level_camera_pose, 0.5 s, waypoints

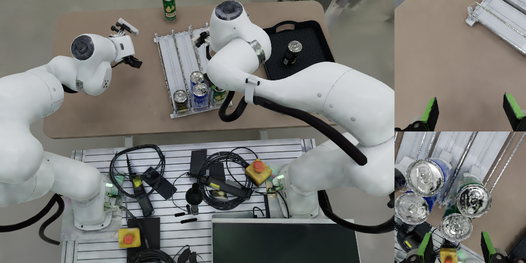R 69 944 518, 0 100 0, 76 0 65, 64. L -280 1020 666, 15 87 47, 86 12 -50, 83. Camera 1120, -1 94 33, 100 1 0
R517736380500600500576500565064 L430755416515587547586512450083

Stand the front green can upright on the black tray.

R517750379500600500576500565064
